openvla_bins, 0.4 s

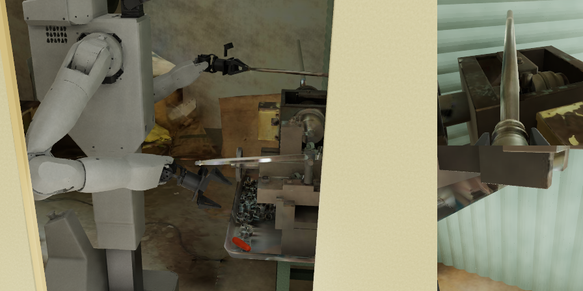R 15 165 1746, 91 40 6, 40 -85 -36, 89. L 120 -340 2300, 89 18 -43, -46 30 -84, 24. Camera 986, 0 -94 -34

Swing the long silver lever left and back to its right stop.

128 128 128 128 128 128 253 112 140 94 127 105 118 63
